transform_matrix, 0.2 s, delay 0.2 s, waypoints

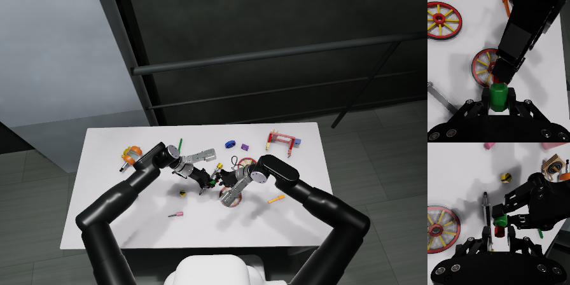R 436 -48 174, 15 58 -80, 54 63 55, 22. L 439 -12 146, -19 -65 -74, -96 -6 29, 20. Camera 50 -2 1277, 46 -3 -89, -6 -100 0
right matrix: -0.829 0.540 0.145 0.436 0.514 0.633 0.580 -0.048 0.221 0.555 -0.802 0.174; gripper: 0.022
left matrix: 0.231 -0.955 -0.185 0.439 -0.759 -0.058 -0.648 -0.012 0.609 0.291 -0.738 0.146; gripper: 0.020

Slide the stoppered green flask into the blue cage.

right matrix: -0.829 0.536 0.159 0.441 0.516 0.624 0.587 -0.075 0.215 0.569 -0.793 0.183; gripper: 0.044
left matrix: 0.232 -0.957 -0.174 0.439 -0.755 -0.064 -0.652 -0.011 0.613 0.283 -0.738 0.146; gripper: 0.004
